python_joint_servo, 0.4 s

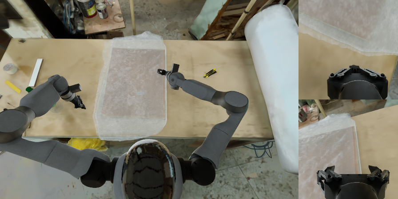R joints -150 -55 95 87 139 -4 38, 709 -122 74, 70 16 -69, -4 -96 -26, 97. L joints 96 38 -25 -91 -55 14 62, 385 449 71, -8 -15 -98, -93 -33 13, 0. Camera 18 4 1076, 40 -1 -92, 1 -100 1
right.servo_j([-2.619, -0.968, 1.656, 1.518, 2.423, -0.070, 0.659])
right.gripper.move(0.097)
left.servo_j([1.674, 0.658, -0.434, -1.595, -0.956, 0.246, 1.085])
left.gripper.move(0.000)

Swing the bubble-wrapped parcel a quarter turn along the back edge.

right.servo_j([-2.661, -1.000, 1.644, 1.492, 2.406, -0.033, 0.645])
right.gripper.move(0.098)
left.servo_j([1.716, 0.639, -0.444, -1.628, -0.956, 0.262, 1.022])
